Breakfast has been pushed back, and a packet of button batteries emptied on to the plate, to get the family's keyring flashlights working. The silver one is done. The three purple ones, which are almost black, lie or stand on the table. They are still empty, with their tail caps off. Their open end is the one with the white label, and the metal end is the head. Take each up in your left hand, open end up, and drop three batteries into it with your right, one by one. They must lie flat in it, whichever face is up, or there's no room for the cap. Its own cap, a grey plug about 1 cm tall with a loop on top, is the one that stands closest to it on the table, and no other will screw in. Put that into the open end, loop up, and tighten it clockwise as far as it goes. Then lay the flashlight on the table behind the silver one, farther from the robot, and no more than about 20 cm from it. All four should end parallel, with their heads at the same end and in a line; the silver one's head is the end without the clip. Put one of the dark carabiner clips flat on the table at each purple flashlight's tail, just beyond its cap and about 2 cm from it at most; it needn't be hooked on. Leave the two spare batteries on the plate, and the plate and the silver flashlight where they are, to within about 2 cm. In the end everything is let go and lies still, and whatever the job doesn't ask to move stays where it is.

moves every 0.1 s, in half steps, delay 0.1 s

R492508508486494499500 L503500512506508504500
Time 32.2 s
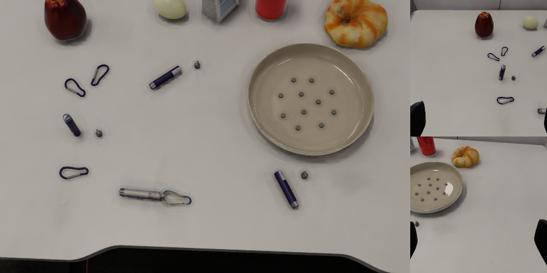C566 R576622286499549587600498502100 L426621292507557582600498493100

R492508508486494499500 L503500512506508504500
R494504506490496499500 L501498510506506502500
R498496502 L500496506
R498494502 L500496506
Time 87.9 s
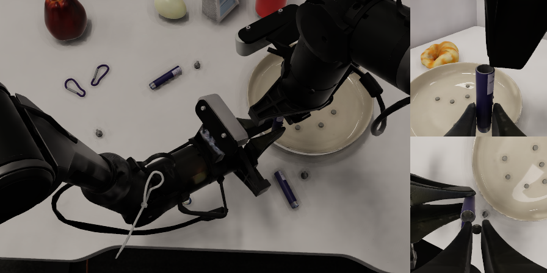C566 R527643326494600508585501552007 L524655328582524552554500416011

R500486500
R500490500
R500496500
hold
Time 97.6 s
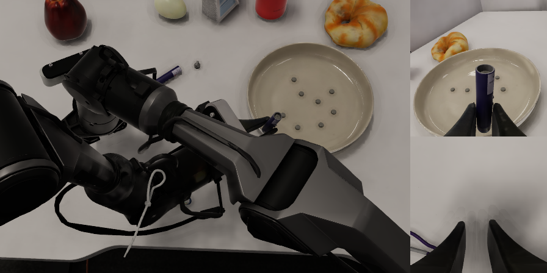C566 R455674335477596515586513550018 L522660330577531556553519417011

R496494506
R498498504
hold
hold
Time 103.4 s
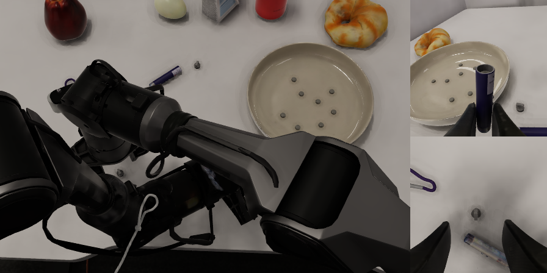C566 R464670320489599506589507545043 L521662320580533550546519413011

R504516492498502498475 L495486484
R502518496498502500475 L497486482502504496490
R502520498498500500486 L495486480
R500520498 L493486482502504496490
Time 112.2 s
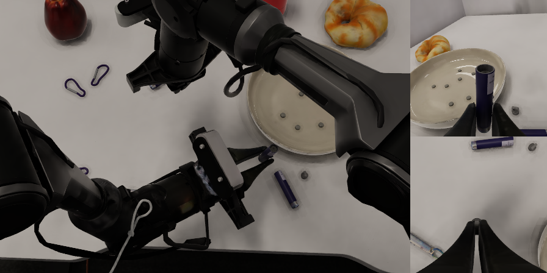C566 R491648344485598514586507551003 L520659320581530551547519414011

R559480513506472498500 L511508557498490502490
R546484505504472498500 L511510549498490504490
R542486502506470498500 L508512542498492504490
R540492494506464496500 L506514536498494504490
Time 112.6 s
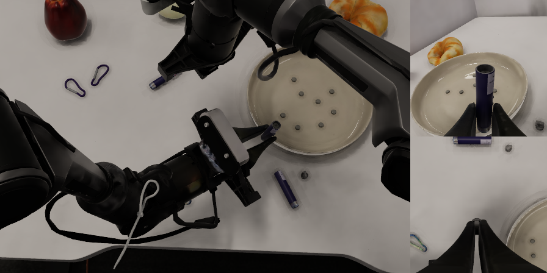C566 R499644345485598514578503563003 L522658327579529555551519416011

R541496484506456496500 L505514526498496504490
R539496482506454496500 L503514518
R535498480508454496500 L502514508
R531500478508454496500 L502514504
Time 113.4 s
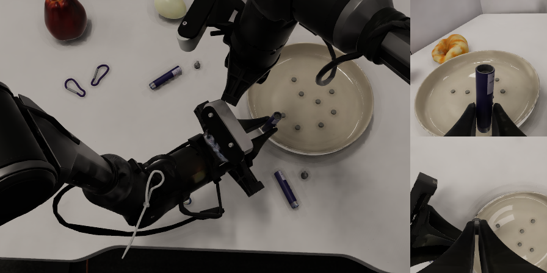C566 R512642338486598511536495593003 L522660330577530556553519417011

R535504472506452496500
R536504470506454496500
R523506479504470500500
R521508481504480500500
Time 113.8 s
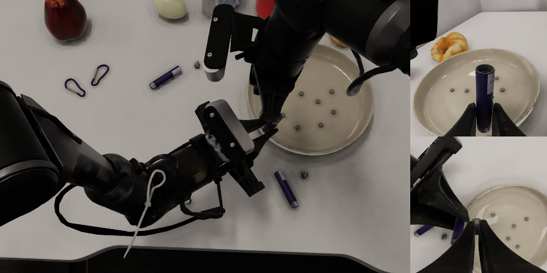C566 R519641334486599510512492599003 L522660330577531556553519417011

R519510481502488502500
R521512481502490502500
R519510483500492502500
R515510485
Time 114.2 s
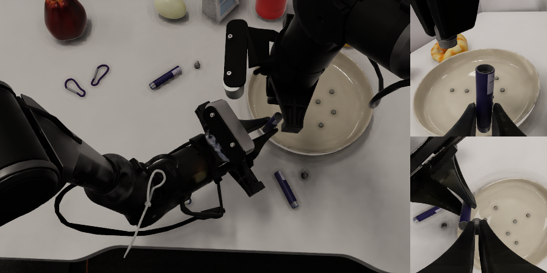C566 R522641331486598510506491599003 L522660330577531556553519417011

R507508490
R506510492
R508510492
R509512489
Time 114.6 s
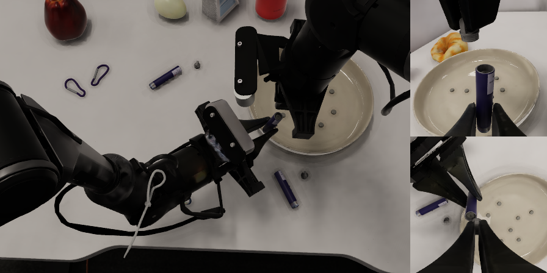C566 R525641329486598510504491599003 L522660330577531556553519417011

R509510489
R504510494
R500508496
R496508498
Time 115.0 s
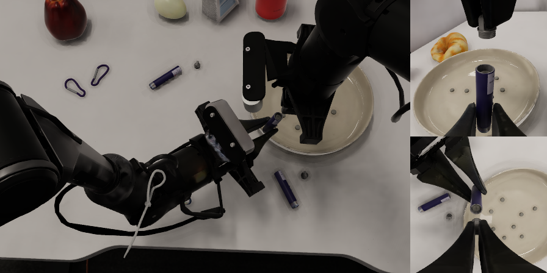C566 R527642328486598510504491599003 L522660330577531556553519417011

R496508498
R496508500
R496508500
R496506500
R498506498
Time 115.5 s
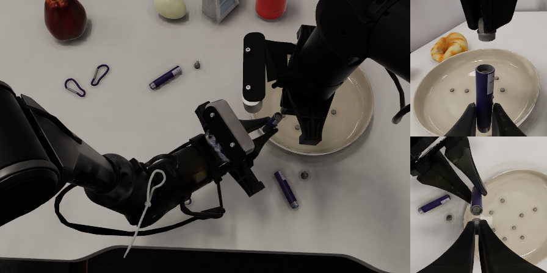C566 R526642328484598510504491599003 L522660330577531556553519417011

R500504500
hold
hold
hold
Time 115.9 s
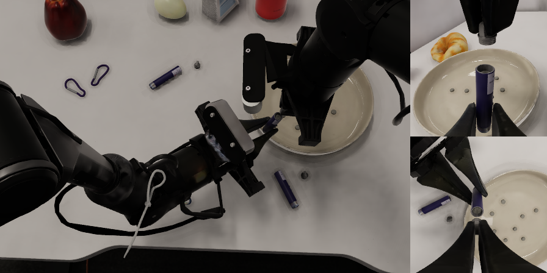C566 R526643328484598510505491599003 L522660330577531556553519417011

R498502502
R498504504
R498504504508458496500
R498504504515416489500
R498502504521386485500
R498502502521376485500
R498508502515414489500
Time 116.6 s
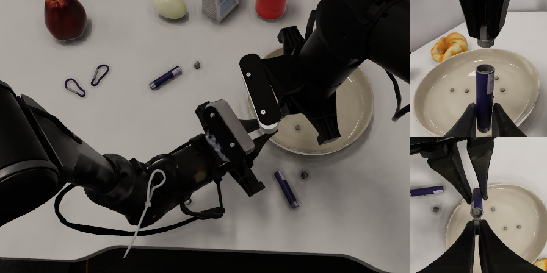C566 R526643328484598510462484591003 L522660330577531556553519417011

R496514504508454494500
R496520504502486498500
R496524502
R498524500
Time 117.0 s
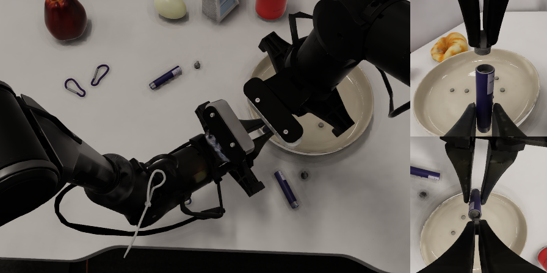C566 R525644329484598511438481576003 L522660330577531556553519417011

R498518498
R498520498 L500496500
R498524498 L502494500
R498526498 L502494500
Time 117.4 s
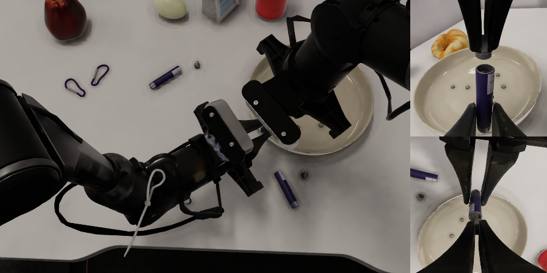C566 R525646329483598511438481576003 L522661331576532556553519417011

R500522500 L502492498
R502512500 L502494498
R502508498 L502494498
R502508498 L502494498
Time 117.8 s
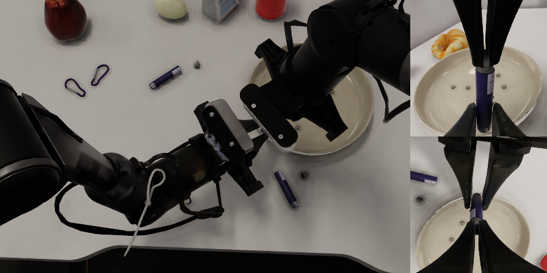C566 R524648329483598510438481576003 L522661330576532556553519417011

R502508498 L502494498
R502508498 L502496498
R502508498 L502496498
R502508498 L502496498
R502506500 L502496498
R502506500 L502496500
R502506500 L502496500
R502504500 L502494500
R502504500 L502496500
R502504500 L502496502
R502502500500500498514 L502496502
R502502500500500498507 L502494500
hold
L502496500
L500496502
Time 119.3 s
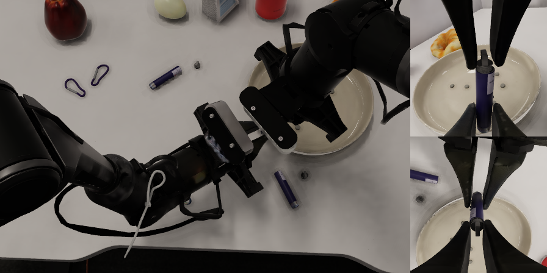C566 R525649329484598510437482576010 L522661330576532556553519417011

L500496502
L500496502
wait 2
R500498500500500500495
R500498500500500500495
R500498500500500500494
hold
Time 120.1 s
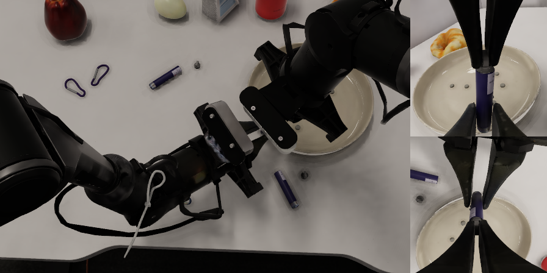C566 R525649329484598510437482576003 L522661330576532556553519417011

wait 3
R500500500492542506498
R500500500487586511498
R498500498481618515498
R500502498479630517498
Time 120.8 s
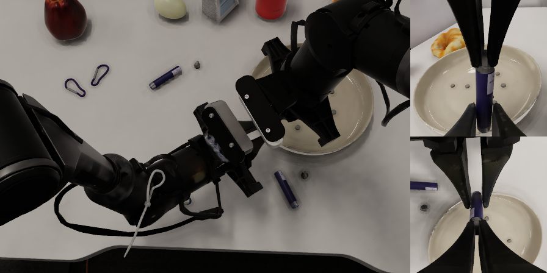C566 R525649329484598510460484590003 L521661330576532556553519417011

R500502496477632517498
R500502496477632517498
R500502496477632517498
R500502496479632517498
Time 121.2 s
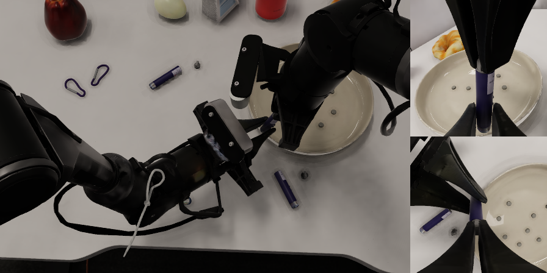C566 R524649329484598510541497591003 L521661331576532556553519417011

R500502498479632517498 L502504498
R500502498477634517498 L502504498
R498502498479634517498 L502504498
R500502500479634517498
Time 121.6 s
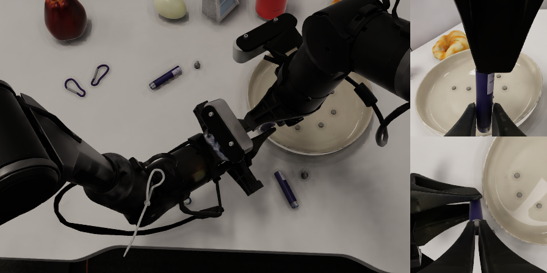C566 R524649328484598510591511540003 L522660331576531556553519417011

R500504500479634517498
R500500500500500500498
R500500500500500500498
R500500500502484498498
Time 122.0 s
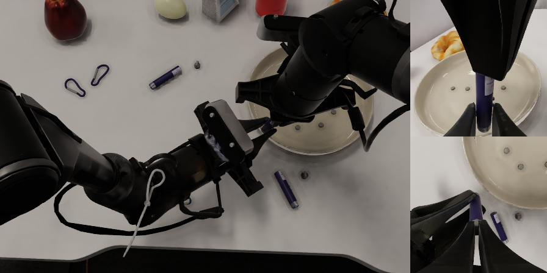C566 R523649327485598510599514505003 L522661330577532556552519417012

R500500500502494500498
hold
hold
R500496500504480498514
R502492500506464496500
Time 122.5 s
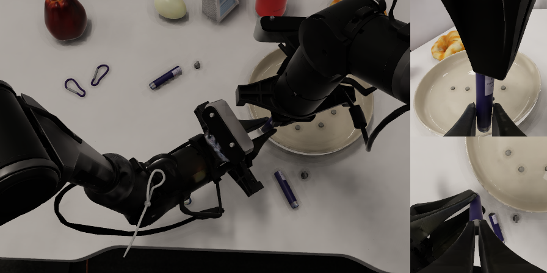C566 R523649327485598510599514507004 L522661330577532556553519417012

R502492500506470498517
R502494500504482498507 L496502502
R500494502502492500500 L494504500
R502494500 L492512500
